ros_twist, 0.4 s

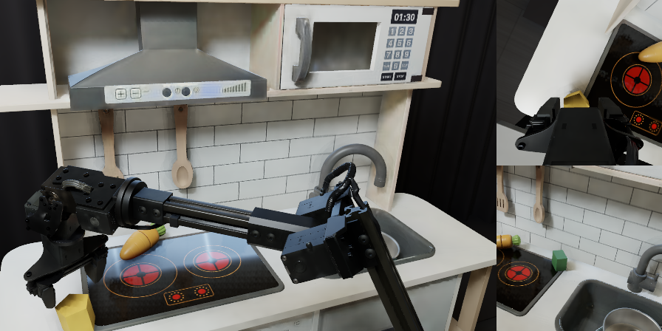R 318 314 131, 33 2 -94, 36 -93 11, 49. Camera -185 331 480, 83 -42 -38, -44 -90 4

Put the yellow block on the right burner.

twist: {linear: {x: 0.001, y: -0.003, z: -0.014}, angular: {x: 0.02, y: 0.01, z: 0.03}}
gripper: {position: 0.050}
